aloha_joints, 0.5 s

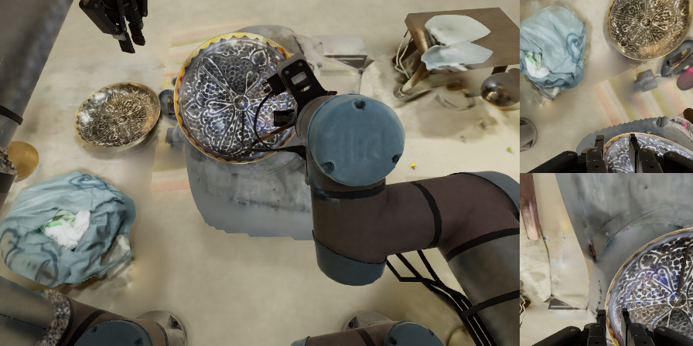R joints 100 -119 131 -145 -98 8, 412 -83 334, 69 -2 -72, 2 100 -1, 18. L joints 76 -78 62 -62 -92 97, 523 246 410, -21 1 -98, 91 -35 -20, 29. Camera 71 4 750, 46 1 -89, 1 -100 0
[1.321, -1.363, 1.088, -1.090, -1.602, 1.701, 0.33, 1.743, -2.071, 2.283, -2.534, -1.704, 0.136, 0.21]

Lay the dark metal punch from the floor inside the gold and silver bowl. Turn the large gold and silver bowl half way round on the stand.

[1.321, -1.363, 1.088, -1.090, -1.602, 1.701, 0.33, 1.675, -2.111, 2.282, -2.498, -1.658, 0.084, 0.20]
